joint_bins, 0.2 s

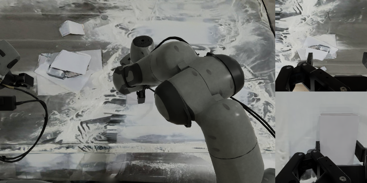R joints 39 35 -14 -109 12 148 -76, 589 -16 46, 9 2 -100, -99 -10 -9, 61. L joints 3 -63 9 -162 4 126 8, 345 362 385, 46 -1 -89, -1 100 -2, 88. Camera -314 -26 1179, 63 1 -77, 2 -100 0

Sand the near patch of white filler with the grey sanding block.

128 131 129 130 128 129 129 62 128 128 128 128 128 128 128 255
